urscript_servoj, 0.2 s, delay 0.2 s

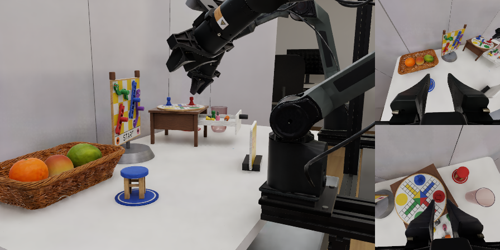R joints 14 106 -79 -24 39 42, 467 -241 181, 52 -9 -85, -19 -98 -2, 26. L joints 10 38 -28 -35 35 43, 233 271 278, 82 -20 -54, -24 -97 0, 39. Camera -123 877 282, 48 -86 -18, -87 -49 0
servoj([0.2376, 1.8430, -1.3822, -0.4106, 0.6843, 0.7282]) # right
rq_move(187) # right
servoj([0.1717, 0.6618, -0.4859, -0.6074, 0.6182, 0.7511]) # left
rq_move(154) # left

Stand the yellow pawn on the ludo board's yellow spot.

servoj([0.2323, 1.6250, -0.9459, -0.2642, 0.2453, 0.4203]) # right
rq_move(186) # right
rq_move(153) # left
